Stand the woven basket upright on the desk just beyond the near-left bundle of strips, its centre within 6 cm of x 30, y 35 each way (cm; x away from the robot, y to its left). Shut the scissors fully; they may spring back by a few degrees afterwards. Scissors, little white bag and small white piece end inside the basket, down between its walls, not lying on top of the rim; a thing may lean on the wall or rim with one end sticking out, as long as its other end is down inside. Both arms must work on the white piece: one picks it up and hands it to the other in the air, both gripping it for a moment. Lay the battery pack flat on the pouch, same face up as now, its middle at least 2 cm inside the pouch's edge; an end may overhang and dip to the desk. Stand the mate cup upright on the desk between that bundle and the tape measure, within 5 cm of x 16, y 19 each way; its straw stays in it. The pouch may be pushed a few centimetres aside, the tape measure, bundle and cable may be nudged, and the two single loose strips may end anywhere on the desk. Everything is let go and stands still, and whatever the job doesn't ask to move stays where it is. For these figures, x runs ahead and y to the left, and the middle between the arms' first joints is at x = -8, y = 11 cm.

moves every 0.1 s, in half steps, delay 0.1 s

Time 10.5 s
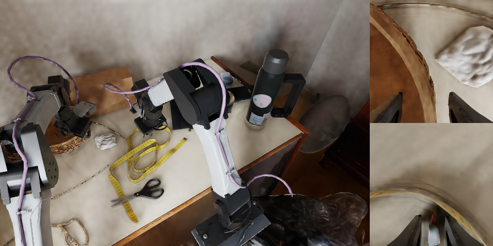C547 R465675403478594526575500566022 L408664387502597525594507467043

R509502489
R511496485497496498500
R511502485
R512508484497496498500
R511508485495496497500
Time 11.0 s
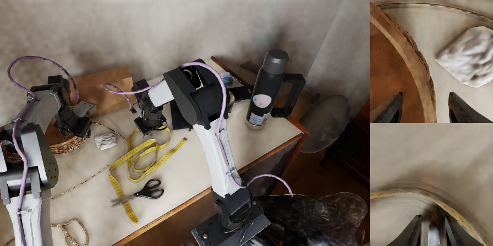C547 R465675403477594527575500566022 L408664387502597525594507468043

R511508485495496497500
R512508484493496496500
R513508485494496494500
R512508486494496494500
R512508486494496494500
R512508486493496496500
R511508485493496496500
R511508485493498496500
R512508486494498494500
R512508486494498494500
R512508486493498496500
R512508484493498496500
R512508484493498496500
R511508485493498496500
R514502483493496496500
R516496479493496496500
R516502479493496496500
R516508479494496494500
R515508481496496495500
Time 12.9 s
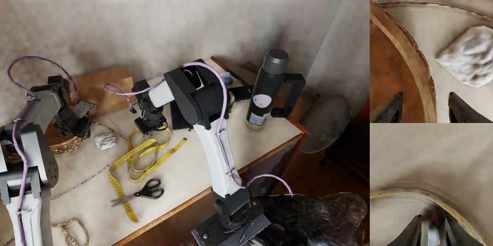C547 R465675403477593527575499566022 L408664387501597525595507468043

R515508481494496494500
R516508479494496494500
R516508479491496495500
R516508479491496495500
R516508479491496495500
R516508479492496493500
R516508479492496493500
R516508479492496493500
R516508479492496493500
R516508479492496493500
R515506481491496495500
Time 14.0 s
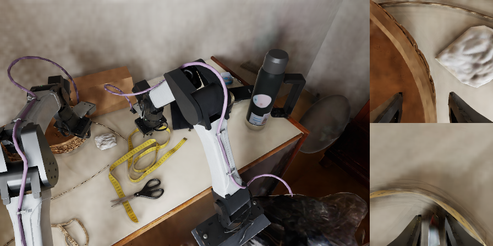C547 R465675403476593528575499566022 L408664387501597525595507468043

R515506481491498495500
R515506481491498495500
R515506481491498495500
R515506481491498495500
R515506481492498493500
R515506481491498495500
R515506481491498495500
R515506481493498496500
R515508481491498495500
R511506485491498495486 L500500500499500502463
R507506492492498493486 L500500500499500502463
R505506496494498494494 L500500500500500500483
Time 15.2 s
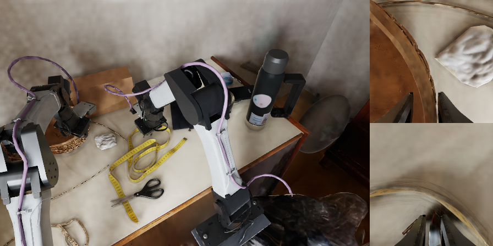C547 R465675402476593527574500567009 L408664387501597525595507468007

R504506498494498494500
R503506499496498495500
R503506499
R503506499 L502500501500500500505
R503506499
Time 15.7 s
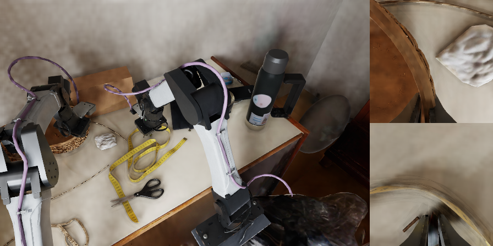C547 R465675402476594526574500568009 L408664387501597525595507468006

R503506499
R503506499
R503506499
R503506499
R503506499
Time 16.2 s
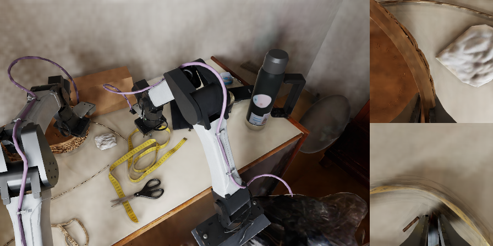C547 R465675402477594525573500568009 L408664387501597525595507468006

R503506499
R503506499
R503506499
R501506498
R501506498
R501506498
R502506501
R503506499
R503506499
R500492500502500501495 L499488497
R501480498503500502495 L499478493
R500446500509500508495 L499454481
R500414500515500511505 L498428471
R500384500517504514500 L497402457
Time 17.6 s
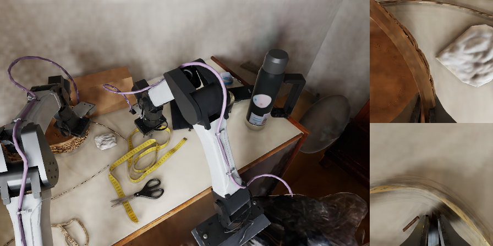C547 R467675400478595523573500568009 L408664386501597523595507468006

R490356510523506520500 L495378449
R474358517518512524500 L490384437509500500500
R470378513509518524500 L490400425512500502500
R468404512503520523500 L485428434511500501500
R467416506499522522500 L476448441514500503500
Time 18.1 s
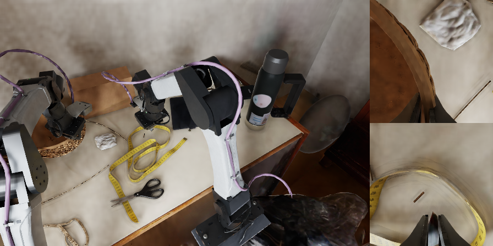C547 R468662398478594524577502564009 L411652370503598517595503468006

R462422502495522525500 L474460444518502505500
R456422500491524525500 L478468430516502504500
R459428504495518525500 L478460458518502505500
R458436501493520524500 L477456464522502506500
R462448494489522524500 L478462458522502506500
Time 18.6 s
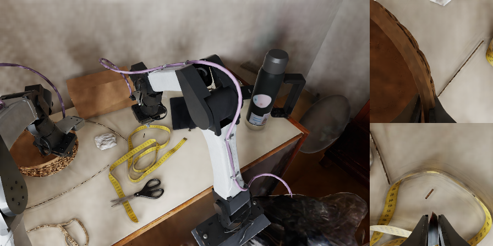C547 R466657397476595519584511553009 L409652357503598517595503468006

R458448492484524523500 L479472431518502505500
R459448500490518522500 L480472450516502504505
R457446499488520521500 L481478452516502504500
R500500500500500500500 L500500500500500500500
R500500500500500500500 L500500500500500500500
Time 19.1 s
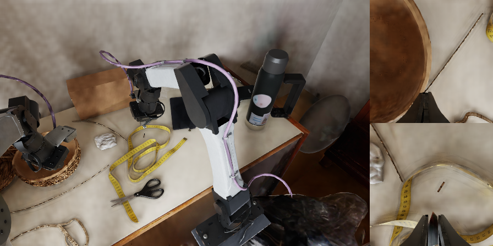C547 R464656394474596510589519542009 L408652344502598519595504468000

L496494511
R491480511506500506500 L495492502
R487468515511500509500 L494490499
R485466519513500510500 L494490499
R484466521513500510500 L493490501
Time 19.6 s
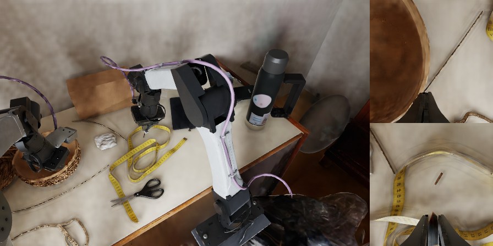C547 R466660392478597505589518542009 L408652346502598518595504468000

R484466521513500510500 L493490501
R484466521513500510500 L495490504503498502540
R484466521515500511500 L495488509503498502540
R484466521515500511500 L497488517502498504525
R484466521513500510500 L497486526502496505500
R485466519513500510500 L497488530501496507500
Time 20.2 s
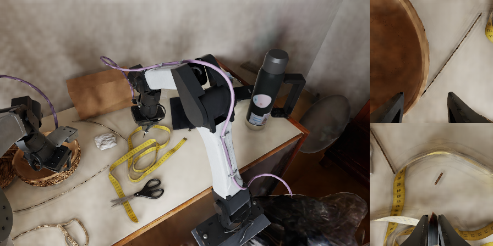C547 R466660392478597505589518542009 L409652347502598518594504467041

R485466519513500510500 L497488530501496507500
R485466519513500510500 L495496525501496507500
R485466519513500510500 L493502521501494507500
R485466519513500510500 L491514516502494505500
R485468519513500510500 L488524516502494504500
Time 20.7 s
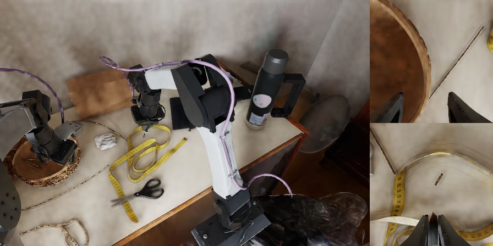C547 R465660392478597506589518542009 L410653352499599516594506467042

R487468515511500509500 L486528517504496505500
R490472513509500508500 L487528515505496503500
R492476509506500506500 L490528510505496503500
R493478508506500506500 L490518506
R494478506506500506500 L492516507
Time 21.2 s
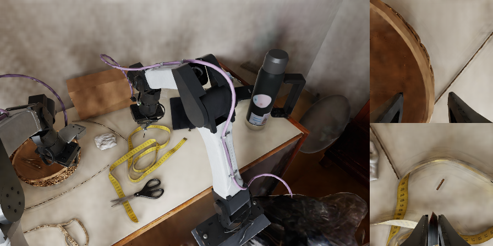C547 R464659394476597508588519543009 L409659354498599516594507467042

R494478506506500506500 L491514508
R494478506504500505500 L492518507
R494480506504500505500 L491520504
R497480505505500503500 L492518502
R497480505505500503500 L492514502
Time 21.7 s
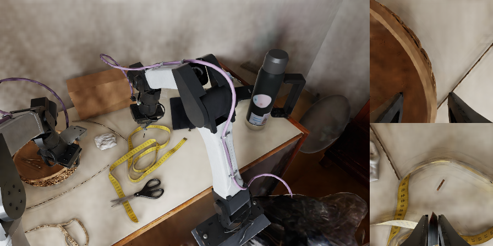C547 R464658394476597508588519543009 L409661355498599517594507468042

R495480504504500505500 L492510502
R495480504504500505500 L493506501
R495480504504500505500 L493504501
R497480505505500503500 L493504501
R497480505505500503500 L494504499
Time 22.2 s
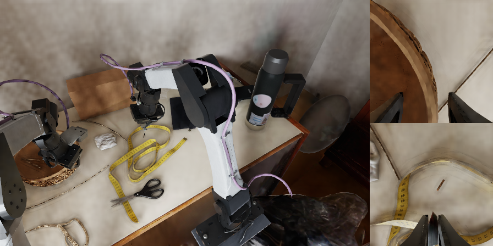C547 R464658394475597509588519543009 L409662355498598518594508468042

R497482505 L494504499
R495486504 L494504499
R495486504 L494504499
R497488505 L494504499
R497488505 L494502499
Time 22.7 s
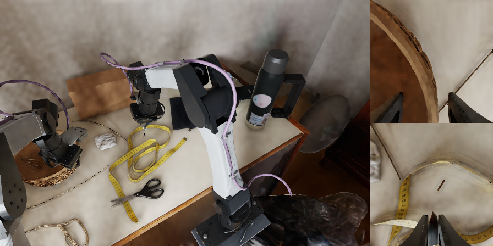C547 R464657394475596509588519543009 L409663355498598518594508468042

R495488504 L494500499
R497488505 L494500499
R497488505 L494500499
R495488504 L496498500
R497488505 L494498499
R495488504 L494498499
R495488504 L496498500
R495488504 L496498500
R497488505 L494498499
R495488504 L494498499499498502464
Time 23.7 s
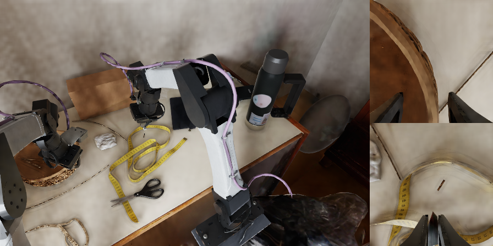C547 R464657394475596509588519543009 L409663355498598518595508468042

R498490503 L496498500500498500464
R498492503 L496498500500498500483
R498492503 L496498500
R498494503 L496498500
R498492503 L496498500
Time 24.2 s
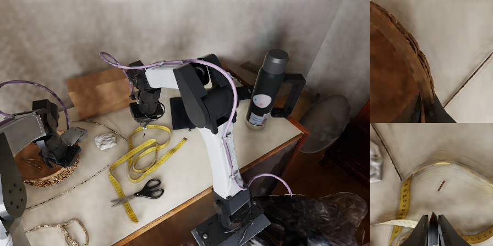C547 R464657394474596510588519543009 L408663355497598518594508468006

R498494503 L497498501500500500506
R498494503
R499494502
R499494502 L496498500
R498494503 L496498500
R499494502
R499494502
R499494502
R499494502
R499494502
R499494502
R499496502
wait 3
R497496501496504502490 L501488498500500500490
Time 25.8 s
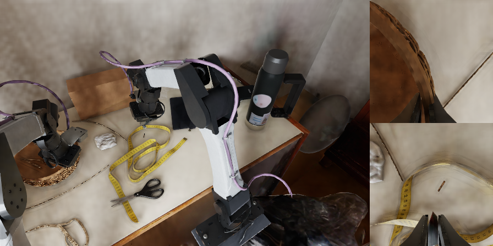C547 R464656394474596510588519543009 L408663355497598518595508468006

R496492500491508504492 L500478496
R491484495482518508492 L500454488500500500514
R493484489470526508493 L497430485502500501495
R490486481459532511493 L493420464503500502495
R491492474450536511493 L488414445508500502495
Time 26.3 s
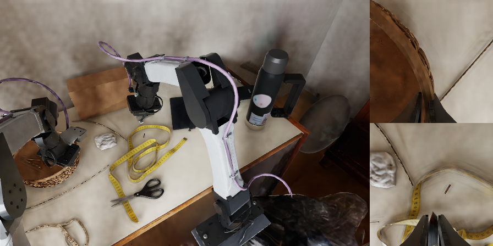C547 R460648396469595510590526536009 L409659353498599514595506468006

R498504471446536511492 L485438425508500502495
R498514467442536509493 L484466410506500501495
R500520468449530505493 L489490422503502502514
R492516466448530507492 L490506441506502501495
R487512463447534509493 L490512457510504503495
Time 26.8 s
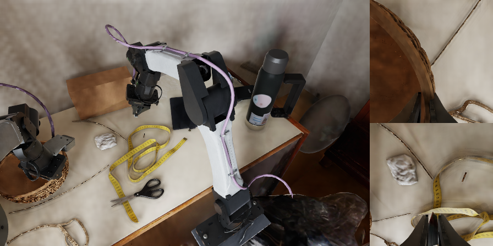C547 R458642394462592497591539513009 L406654337498599513595505470006

R478512458443538511493 L492520470511504504495
R471512454442540513493 L494522483512504502500
R467514453440540512493 L495520497511502504500
R463514451439540514493 L493530496506502501500
R462512453441540515493 L490534497
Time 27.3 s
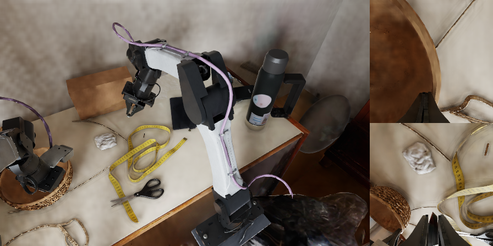C547 R454639389451586485587547484009 L407657332499599517595506468000

R459510454441540515493 L489538499
R457506450443538516493 L487538499503498506500
R453494448446538518493 L489528499
R450484446449536521493 L494514499
R447472447454534524493 L498510496
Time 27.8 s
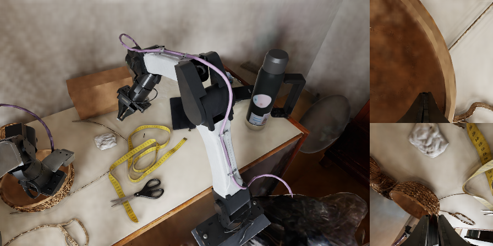C547 R447639382439575476575545451009 L406662333498598517595507469000

R442488453461526524493 L498508496
R441506458468518521493 L498508495
R445524464472512516493 L498506495
R460524473479508513493 L498506495
R468524480482504511493 L498508495
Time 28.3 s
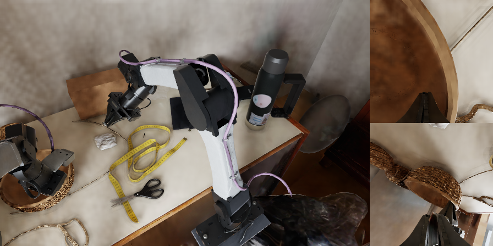C547 R438638376429565474564544437009 L405662333498598518595508469000

R475526483485502510493 L499508493
R477530480485500506493 L499508493
R481534477485498503493 L499508493
R485534478485498503493 L499508493
R493540480484498500493 L499508493
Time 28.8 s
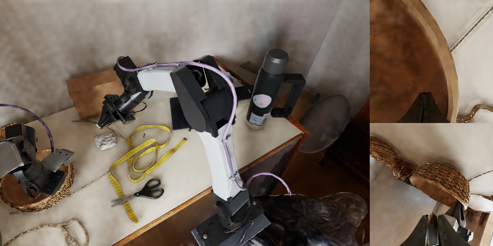C547 R434638375425561474560547436009 L405662333497598518595508469000

R498546483483498497493 L499504493
R499550481481498494493 L500500496
R499556481481498494493
R501554482481498494493
R501548482482498495493
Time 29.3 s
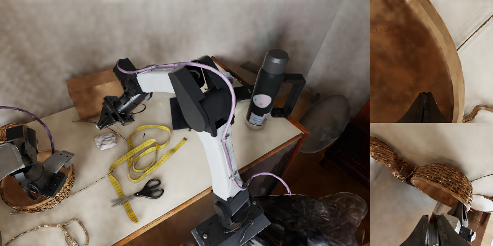C547 R433640375425561474560546434009 L405663332497598518595508469000

R501542482484498496493
R501540482484498496493
R502540480484498496493
R502540480484498496493
R502540480484496496493
R502540480484496496493
R502540480484496496493 L499496502
R500540479484496496493 L499496502
R502540480484496496493
R501536482487498495493
R503528483489498496493
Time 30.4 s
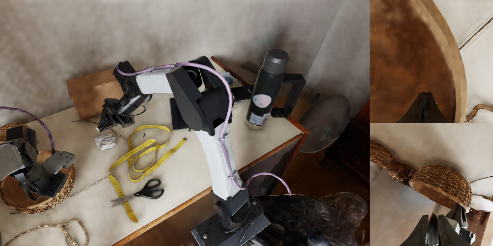C547 R433642375426561472561544434009 L405663332497598517595508469000

R503526483489498496493
R503526486489498496493
R503526486489498496493
R503526486489498496493
R503526486489498496493
R503526486489498496493
R503522486490498497493
R504514489492500498493
R502506492
